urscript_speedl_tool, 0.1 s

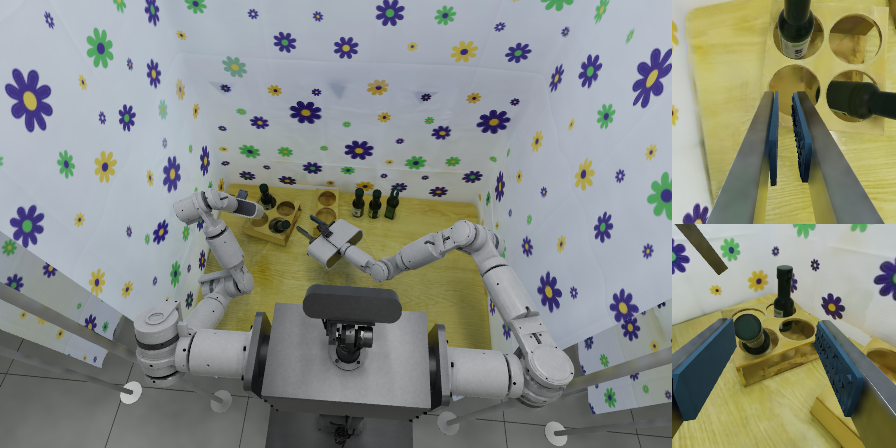R -94 1121 664, -69 28 67, 69 0 72, 51. L -296 1128 722, 7 89 46, 97 5 -24, 8. Camera 1298, 0 86 51, 100 0 0

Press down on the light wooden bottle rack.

speedl(in_tool([-0.030, -0.039, 0.039, 0.24, -0.02, -0.12]), a=5) # right
rq_move(115) # right
speedl(in_tool([-0.011, -0.051, 0.035, -0.19, -0.05, -0.03]), a=5) # left
rq_move(255) # left
